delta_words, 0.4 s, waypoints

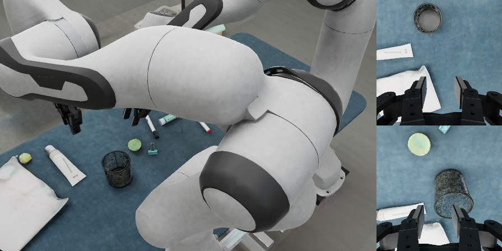R -174 761 737, -32 90 -29, 67 0 -74, 33. L -276 592 554, -1 100 -1, 63 0 -77, 34. Camera 963, 0 74 68, 100 0 0

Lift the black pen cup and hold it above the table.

R left 42 down 38 near 29 tipnear 5 tipleft 6 open 1 L left 22 up 6 near 20 tipaway 0 open 1
